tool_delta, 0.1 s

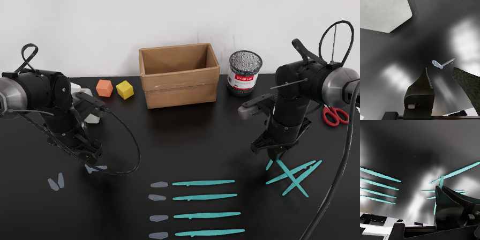R 214 547 317, 6 99 -11, 89 -1 45, 6. L -229 544 317, -2 100 -1, 87 1 -50, 60. Camera 593, -1 79 61, 100 1 0

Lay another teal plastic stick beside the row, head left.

R505493492503501518494 L501502497497502449499
